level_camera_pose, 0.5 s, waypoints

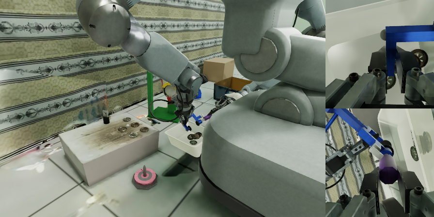R 231 416 853, -84 25 -49, 29 96 -1, 19. L 100 435 802, 5 90 43, 84 -28 48, 10. Camera 518, 0 40 92, 100 0 0
R558604463416525451529596499019 L525609450505590543584472548010

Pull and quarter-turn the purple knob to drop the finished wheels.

R556606461417526451530595499000 L523610449504591542584475549000
